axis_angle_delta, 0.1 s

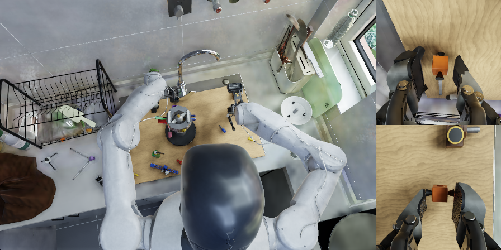R 543 -161 63, 49 7 -87, 12 -99 0, 33. L 553 240 34, 4 14 -99, -99 -16 -6, 32. Camera 50 48 1243, 32 1 -95, 1 -100 -1

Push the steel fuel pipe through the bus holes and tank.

right position: 0.0 0.0 0.0; rotation: 0.29 0.21 -0.93 0.1; gripper: 0.0
left position: 0.0 0.0 -0.7; gripper: 3.1
